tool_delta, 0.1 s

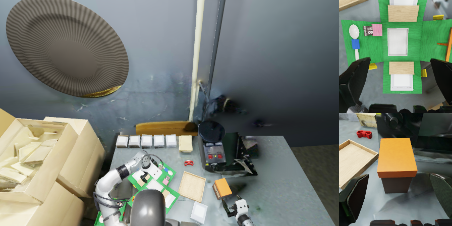R 345 954 220, -21 41 89, 97 1 23, 81. L -89 882 316, 21 96 -18, -64 0 -77, 79. Camera 1071, 1 75 66, 100 -1 0

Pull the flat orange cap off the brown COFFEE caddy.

R487498500499496500501 L500500500500500500501
